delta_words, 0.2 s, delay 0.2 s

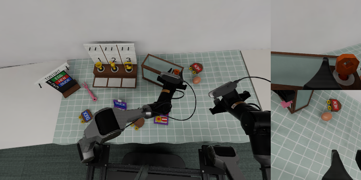R 303 601 215, 2 79 61, 87 -32 38, 34. L 146 656 375, 41 18 90, 91 -1 -42, 48. Camera 850, -9 91 40, 100 9 0

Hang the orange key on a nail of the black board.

R right 0 tipaway 0 open 1 L right 0 close 43
